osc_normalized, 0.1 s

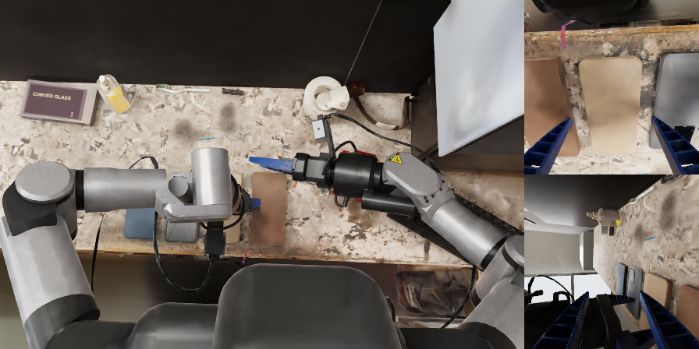R 354 19 142, 19 94 -30, 7 -31 -95, 64. L 274 98 40, -1 0 -100, 1 100 0, 101. Camera 133 9 1164, 19 1 -98, 3 -100 0

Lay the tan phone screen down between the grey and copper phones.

[0.000, 0.000, 0.000, 0.000, 0.000, 0.000, -0.25, -0.004, 0.003, 0.033, 0.000, 0.000, 0.000, -1.00]
